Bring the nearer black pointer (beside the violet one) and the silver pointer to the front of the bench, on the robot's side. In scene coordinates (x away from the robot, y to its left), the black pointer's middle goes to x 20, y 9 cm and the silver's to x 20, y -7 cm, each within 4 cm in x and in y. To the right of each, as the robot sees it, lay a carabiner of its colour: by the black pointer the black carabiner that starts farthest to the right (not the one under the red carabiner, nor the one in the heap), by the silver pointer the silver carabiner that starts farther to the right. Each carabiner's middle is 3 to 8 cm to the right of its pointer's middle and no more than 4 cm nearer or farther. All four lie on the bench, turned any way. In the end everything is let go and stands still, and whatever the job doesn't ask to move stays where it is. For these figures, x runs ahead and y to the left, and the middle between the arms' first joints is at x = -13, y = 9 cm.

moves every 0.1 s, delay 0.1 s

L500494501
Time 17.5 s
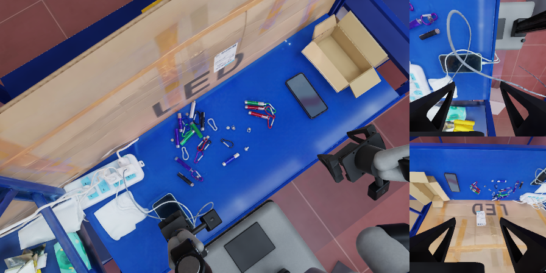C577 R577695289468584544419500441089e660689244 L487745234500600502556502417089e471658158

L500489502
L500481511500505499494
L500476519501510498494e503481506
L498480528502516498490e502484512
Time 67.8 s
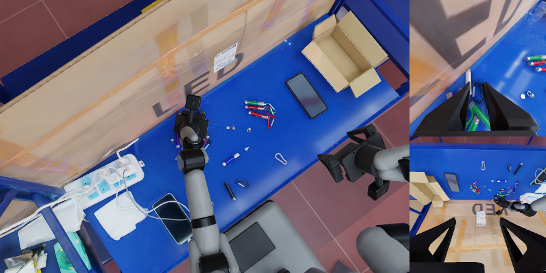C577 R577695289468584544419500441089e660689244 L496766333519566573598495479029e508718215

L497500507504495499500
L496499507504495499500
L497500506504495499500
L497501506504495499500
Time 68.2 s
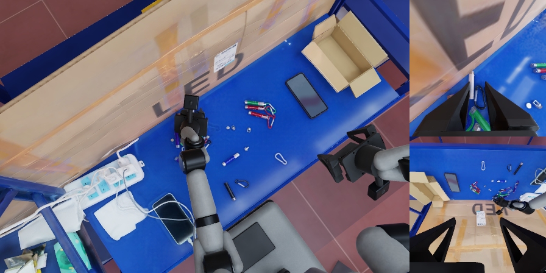C577 R577695289468584544419500441089e660689244 L495767335515562577599494486029e511719216

L497501506505494499500
L498499504504496499500
L500499502
L499498502
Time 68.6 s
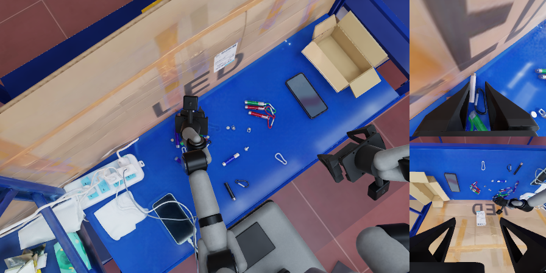C577 R577695289468584544419500441089e660689244 L494768337511559580599493491029e513720216

L499497502
L499497502
L498497502
L498498502
L499499501
hold
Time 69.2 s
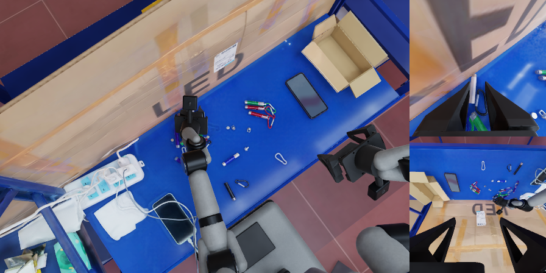C577 R577695289468584544419500441089e660689244 L494768337511558581599493491029e513720216

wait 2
L498500501
L497501502500498500500
L496503503
L496501505500498501500
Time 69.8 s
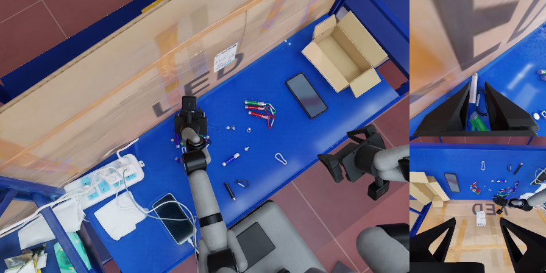C577 R577695289468584544419500441089e660689244 L493769337510558581599492493029e513720217

L496500504
L497499504500498501500
L497501502
L499502501
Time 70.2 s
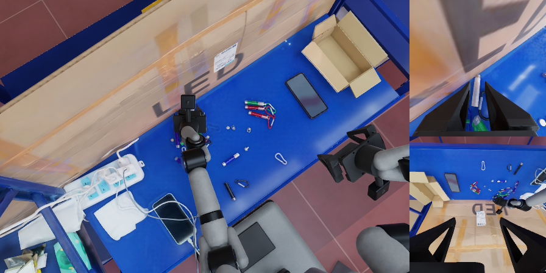C577 R577695289468584544419500441089e660689244 L492770338508559581600493495029e514718219

L499504500
L499505500
L499505501
L499503501
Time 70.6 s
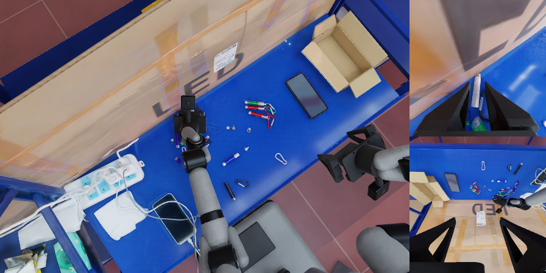C577 R577695289468584544419500441089e660689244 L492772338508559581600493495029e514718219

L499501501
L499501501
L499503500
L499504500
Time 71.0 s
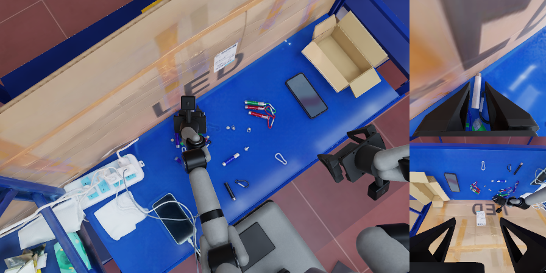C577 R577695289468584544419500441089e660689244 L492773339508558581600493495029e514717220

L500505500
L500506499
L500500500
L500500500
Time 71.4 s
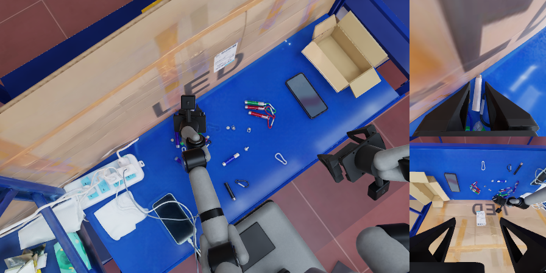C577 R577695289468584544419500441089e660689244 L492773340508558581600494495029e514716221

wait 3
L500502499
L500502499500500500495
L500501499500500500495
L500501499500500500494
L500500500500500500494
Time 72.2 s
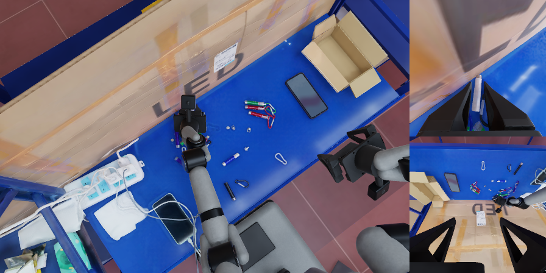C577 R577695289468584544419500441089e660689244 L492773340507558581600494495023e514716221

L500501500500500500494
L500500500500500500494
L500500500500500500494
L500500500500500500494
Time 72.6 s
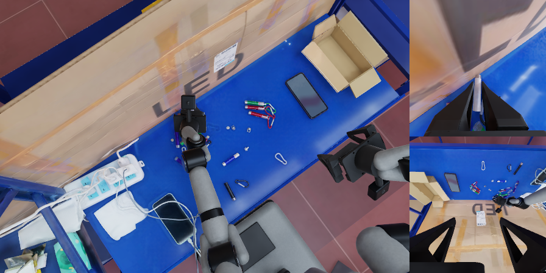C577 R577695289468584544419500441089e660689244 L492773340507558581600494495015e514716221

L500500500500500500495
L500500500500500500495
L500500500500500500495
L501492499500500500507
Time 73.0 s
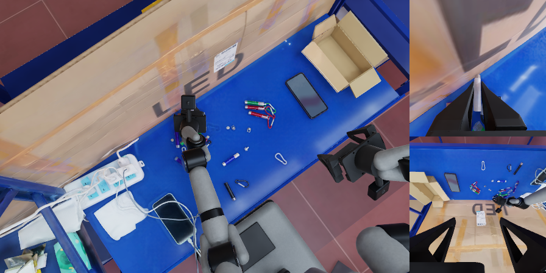C577 R577695289468584544419500441089e660689244 L492773340507558581600494495014e514717221

L501485499
L506474497
L508472492
L506484494
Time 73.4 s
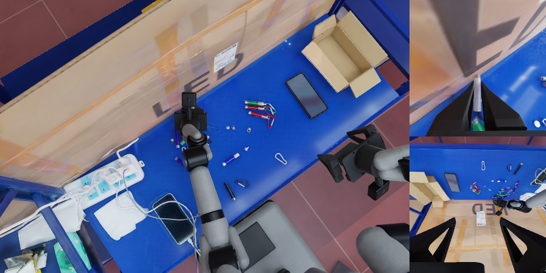C577 R577695289468584544419500441089e660689244 L493764339507558581600494496014e514719218

L501500496
L500506496
L500504498
L501503499
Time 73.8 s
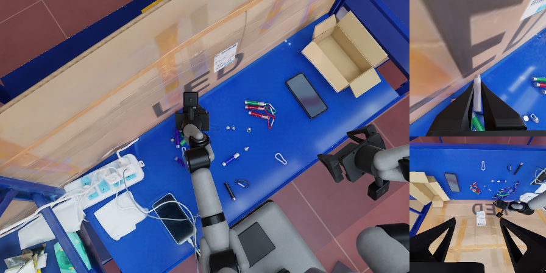C577 R577695289468584544419500441089e660689244 L494762338507557582600494496014e514721216

L501502499
hold
hold
L509499492500502500500
L518498485500505501500
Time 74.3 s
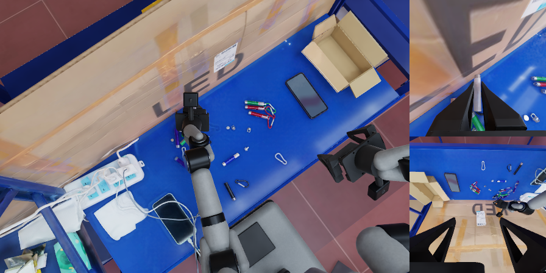C577 R577695289468584544419500441089e660689244 L494762337507558581600494495014e514721215

L526498479500506501500
L527501476500505500500
L529501475500505500500
L518502483499504500500
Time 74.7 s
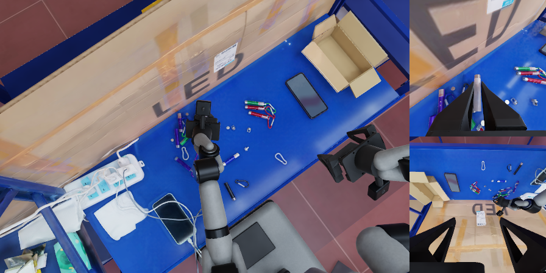C577 R577695289468584544419500441089e660689244 L504761330512557581599496488014e515727207

L518501484500503500500
L523499480500504501500
L532497477500506501500
L518503483499504500500
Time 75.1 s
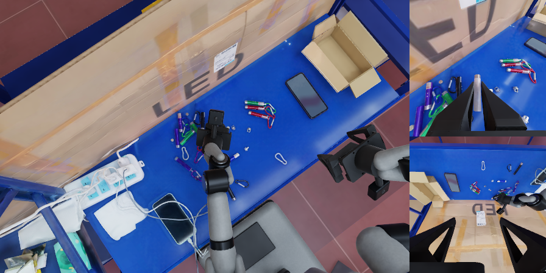C577 R577695289468584544419500441089e660689244 L514760323516557580598497482014e516731199

L515502484500503500500
L523500480500504501500
L531498477501505501500
L518502484500503501500
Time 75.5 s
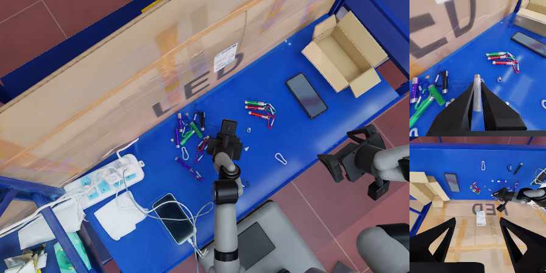C577 R577695289468584544419500441089e660689244 L523760315521557579597497477014e516734192

L516504483499503501500
L522502480500504501500
L530500477501505501500
L517504484500503501500
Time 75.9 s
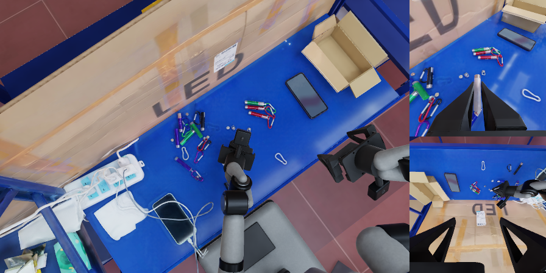C577 R577695289468584544419500441089e660689244 L532760308525557578596498471014e517736186

L516505484500503501500e496500487
L521503481500504501500e496500484
L530503477501506501500
L517501486501504501500
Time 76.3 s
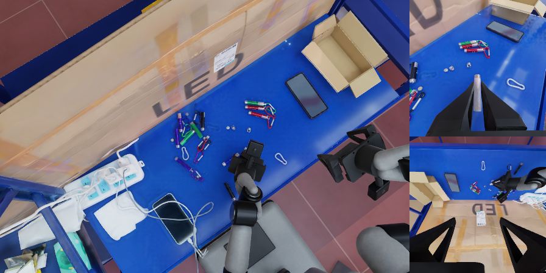C577 R577695289468584544419500441089e660689244 L541763300528559576594499466014e517736180

L516507486501504501500
L521507483502505501500
L522505485502505500500
L517511487501505500500
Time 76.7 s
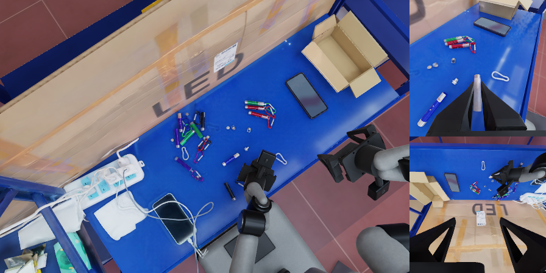C577 R577695289468584544419500441089e660689244 L549766293533559574592499460014e516737175

L512513491502505502500
L509513494501504501500
L505511497
L501504501
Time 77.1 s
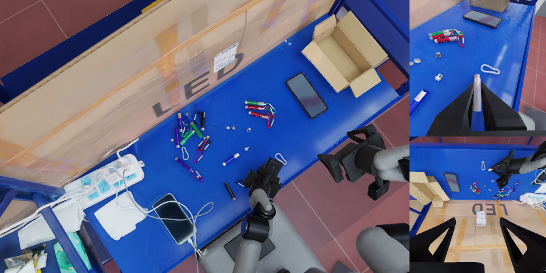C577 R577695289468584544419500441089e660689244 L553771289536559573590500456014e516737172

L501503501
L500500501501500500514
L500499501501500500514
L500499501501500500509
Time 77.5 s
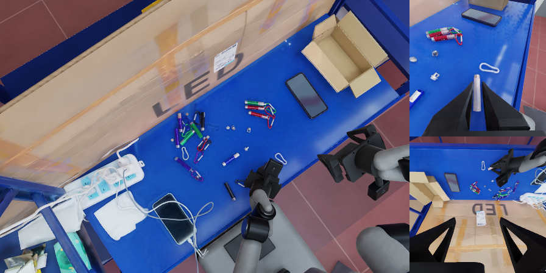C577 R577695289468584544419500441089e660689244 L554773289536559573589500455021e516737171

L500498502
L500498502
L500498502
L499492501
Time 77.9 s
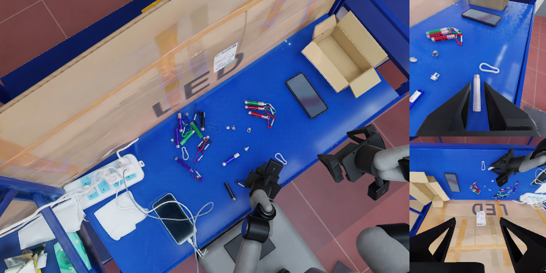C577 R577695289468584544419500441089e660689244 L554773289536558573589500455026e517737171

L499486500
L500473500
L501466499
L502458500500501500524
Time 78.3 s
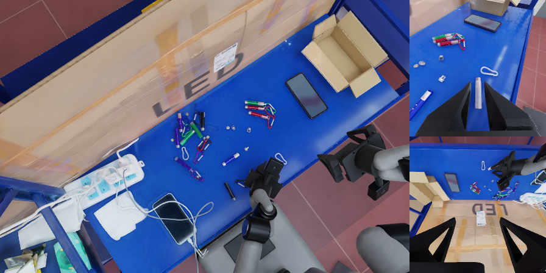C577 R577695289468584544419500441089e660689244 L553766289535558573590501456026e516736172

L500456500500501500524
L501466500500501500523
L503474501500500500512
L503489499499500500507
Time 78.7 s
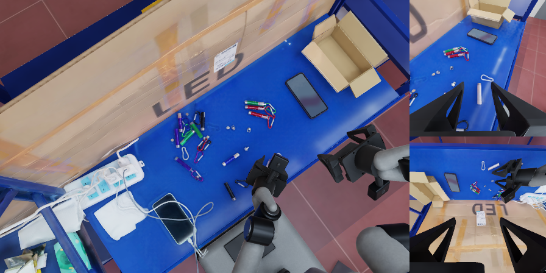C577 R577695289468584544419500441089e660689244 L553751289535558573590502456056e514735175

L503495499e496498503
L501498500
hold
hold
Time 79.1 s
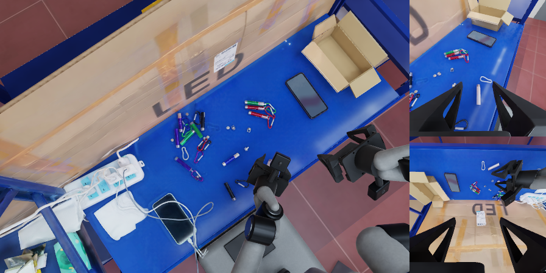C577 R577695289468584544419500441089e660689244 L553749290535558573590501456059e513735177

hold
hold
hold
hold
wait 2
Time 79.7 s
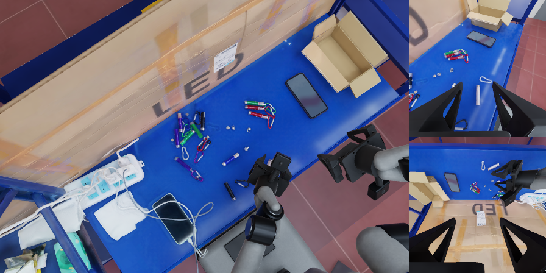C577 R577695289468584544419500441089e660689244 L554748289535558573590501456059e513735177

hold
hold
hold
hold
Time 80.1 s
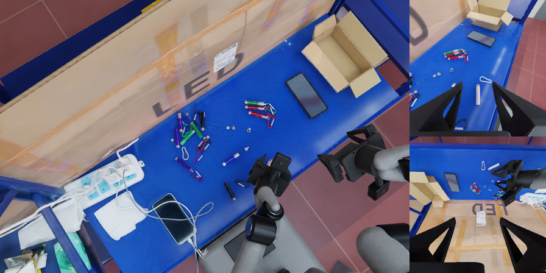C577 R577695289468584544419500441089e660689244 L554749289535558573590501456059e513735177

hold
hold
hold
hold
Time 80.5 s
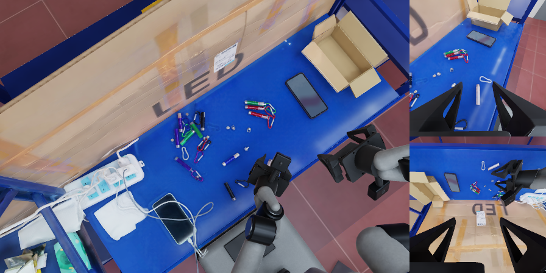C577 R577695289468584544419500441089e660689244 L554749289535558573590501456059e513735177

done
